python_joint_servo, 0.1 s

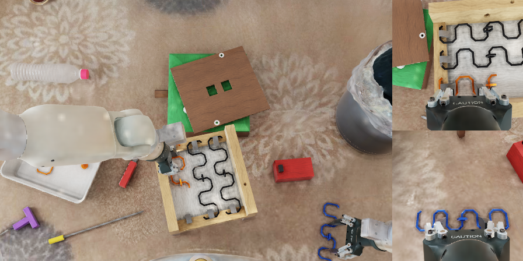R joints -28 33 -70 65 24 14 -20, 252 -347 12, 8 41 -91, 98 -19 0, 68. L joints -13 -61 97 -81 -62 26 8, 416 76 123, 7 -27 -96, -97 -23 0, 38. Camera 106 14 1238, 34 1 -94, 4 -100 0
right.servo_j([-0.492, 0.571, -1.218, 1.129, 0.413, 0.237, -0.343])
right.gripper.move(0.068)
left.servo_j([-0.223, -1.067, 1.691, -1.417, -1.089, 0.457, 0.142])
left.gripper.move(0.038)

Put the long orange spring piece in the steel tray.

right.gripper.move(0.050)
left.servo_j([-0.224, -1.064, 1.682, -1.410, -1.094, 0.461, 0.144])
left.gripper.move(0.000)
